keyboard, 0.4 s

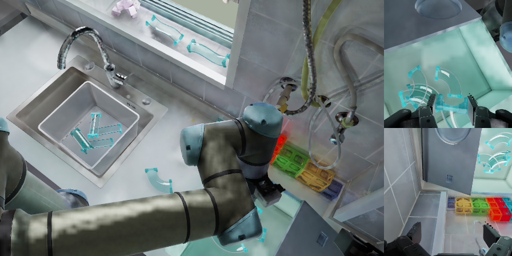R 316 527 40, 30 87 38, -82 3 57, 88. L 124 748 159, -3 93 -36, -88 -20 -43, 47. Camera 1156, 0 88 47, 100 0 0

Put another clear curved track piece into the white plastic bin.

L> d39 f53 s34 q6 l2 x40
